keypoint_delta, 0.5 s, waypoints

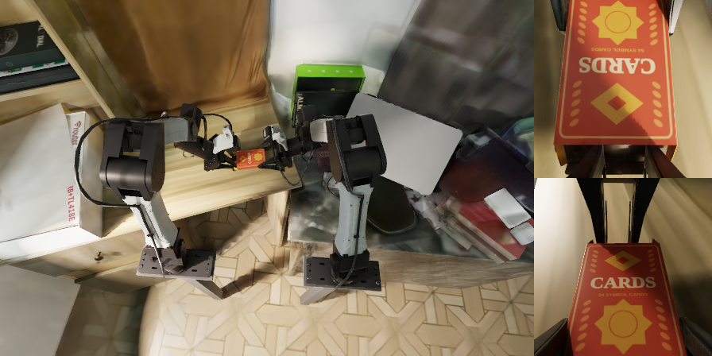R -9 802 487, -91 41 -10, -9 4 100, 63. L -100 810 474, 70 71 2, 11 -7 -99, 25. Camera 848, 1 89 46, 100 -1 0

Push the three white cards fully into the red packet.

R498501500499499520501497475 L486413505439546466433547521
